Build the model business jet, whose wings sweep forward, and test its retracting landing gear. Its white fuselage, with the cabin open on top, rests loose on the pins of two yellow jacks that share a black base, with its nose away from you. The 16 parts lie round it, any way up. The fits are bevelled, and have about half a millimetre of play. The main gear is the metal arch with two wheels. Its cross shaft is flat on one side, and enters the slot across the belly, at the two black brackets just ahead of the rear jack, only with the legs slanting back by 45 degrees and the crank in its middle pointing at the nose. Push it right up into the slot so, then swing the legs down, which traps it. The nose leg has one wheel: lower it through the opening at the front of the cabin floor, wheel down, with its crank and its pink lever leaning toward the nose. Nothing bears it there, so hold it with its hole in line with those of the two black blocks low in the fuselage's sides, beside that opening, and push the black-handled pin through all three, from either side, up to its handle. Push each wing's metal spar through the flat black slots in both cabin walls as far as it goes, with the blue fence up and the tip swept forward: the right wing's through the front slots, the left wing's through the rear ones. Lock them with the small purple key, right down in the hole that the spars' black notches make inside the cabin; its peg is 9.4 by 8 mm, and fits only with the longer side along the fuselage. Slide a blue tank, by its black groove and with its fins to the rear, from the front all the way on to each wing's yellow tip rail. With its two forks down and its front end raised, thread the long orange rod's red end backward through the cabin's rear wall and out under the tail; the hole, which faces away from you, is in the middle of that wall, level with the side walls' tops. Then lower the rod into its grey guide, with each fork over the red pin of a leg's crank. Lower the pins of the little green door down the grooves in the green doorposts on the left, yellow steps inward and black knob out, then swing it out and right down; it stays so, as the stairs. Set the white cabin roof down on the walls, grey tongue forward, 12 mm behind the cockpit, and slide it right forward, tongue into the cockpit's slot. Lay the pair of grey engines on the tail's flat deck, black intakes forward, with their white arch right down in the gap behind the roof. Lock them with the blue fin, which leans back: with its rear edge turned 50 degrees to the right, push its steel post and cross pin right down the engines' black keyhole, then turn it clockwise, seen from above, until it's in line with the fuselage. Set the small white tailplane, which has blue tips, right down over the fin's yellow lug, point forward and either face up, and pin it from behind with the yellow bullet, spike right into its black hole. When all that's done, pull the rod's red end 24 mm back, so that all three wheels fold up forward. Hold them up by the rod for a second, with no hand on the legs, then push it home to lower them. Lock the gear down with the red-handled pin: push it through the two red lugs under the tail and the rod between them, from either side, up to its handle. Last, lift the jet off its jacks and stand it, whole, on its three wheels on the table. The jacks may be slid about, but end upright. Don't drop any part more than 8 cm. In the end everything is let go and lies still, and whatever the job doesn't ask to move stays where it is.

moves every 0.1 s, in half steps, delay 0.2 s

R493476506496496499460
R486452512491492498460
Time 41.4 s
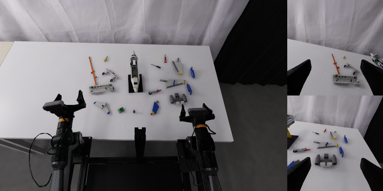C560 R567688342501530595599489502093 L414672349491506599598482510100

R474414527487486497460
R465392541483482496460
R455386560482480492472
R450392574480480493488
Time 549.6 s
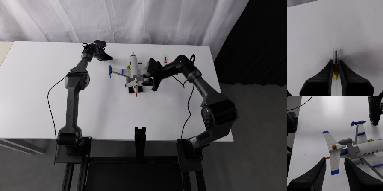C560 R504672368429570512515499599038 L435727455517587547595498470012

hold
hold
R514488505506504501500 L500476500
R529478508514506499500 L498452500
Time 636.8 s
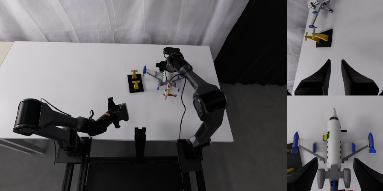C560 R542686398508588547599498487070 L474701346534561571520569431020

R500464502507500502500
R500470502507500502500
R498482500
R500492500
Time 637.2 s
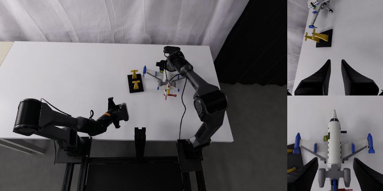C560 R541682399507586550599499487070 L474701346534561571520569431020

hold
hold
hold
hold
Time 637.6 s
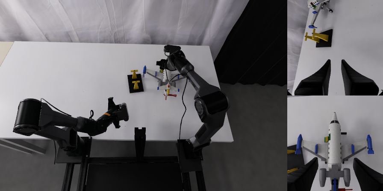C560 R541682399507586550599499487070 L474701346534561571520569431020

hold
hold
hold
hold
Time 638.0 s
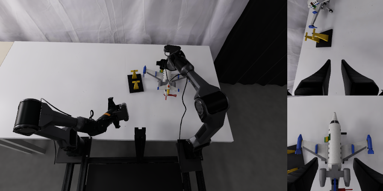C560 R541681399507586550599499487070 L474701346534561571520569431020

hold
hold
hold
hold
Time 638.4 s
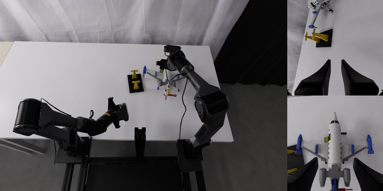C560 R541681399507586550599499487070 L474701346534561571520569431020

hold
hold
hold
hold
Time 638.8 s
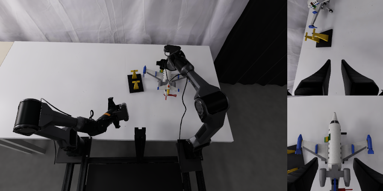C560 R541681399507586550599499487070 L474701346534561571520569431020

done
